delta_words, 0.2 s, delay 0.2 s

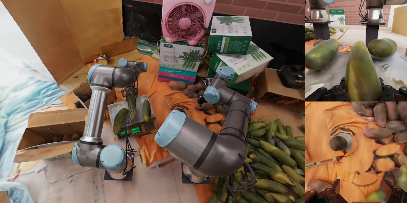R 363 875 541, 0 100 0, 100 0 5, 83. L -151 1098 718, 17 40 -90, -98 0 -18, 61. Camera 1211, 2 84 54, 100 -2 0

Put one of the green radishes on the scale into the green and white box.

R open 1 L left 1 up 1 away 1 tipaway 0 close 41
